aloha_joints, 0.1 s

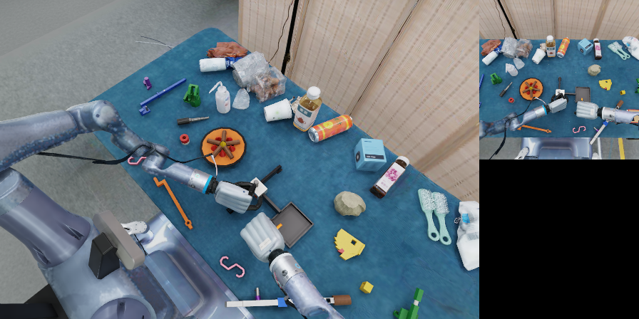R joints 60 -68 -14 -82 -122 57 -6, 322 -152 81, 1 0 -100, 3 100 0, 14, tips -6 98 109, -21 114 140, -24 79 88, -41 80 79, -57 82 66. L joints -59 -111 0 -53 100 54 65, 428 -19 26, 71 -4 -70, -3 -100 2, 53, tips 2 91 130, 19 134 151, 19 78 80, 37 82 73, 54 83 64. Camera 181 -221 850, 32 34 -89, 73 -68 0
[-1.036, -1.939, -0.006, -0.920, 1.744, 0.944, 1.132, 0.56, 0.002, 0.091, 0.130, 0.019, 0.134, 0.151, 0.019, 0.078, 0.080, 0.037, 0.082, 0.073, 0.054, 0.083, 0.064, 1.041, -1.180, -0.237, -1.438, -2.130, 0.995, -0.109, 0.14, -0.006, 0.098, 0.109, -0.021, 0.114, 0.140, -0.024, 0.079, 0.088, -0.041, 0.080, 0.079, -0.057, 0.082, 0.066]

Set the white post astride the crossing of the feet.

[-1.038, -1.941, -0.003, -0.916, 1.743, 0.936, 1.124, 0.64, 0.002, 0.090, 0.131, 0.019, 0.135, 0.151, 0.019, 0.078, 0.080, 0.037, 0.082, 0.073, 0.054, 0.083, 0.064, 1.041, -1.180, -0.237, -1.438, -2.130, 0.995, -0.109, 0.00, -0.006, 0.097, 0.110, -0.021, 0.114, 0.140, -0.024, 0.079, 0.088, -0.041, 0.080, 0.079, -0.057, 0.083, 0.066]
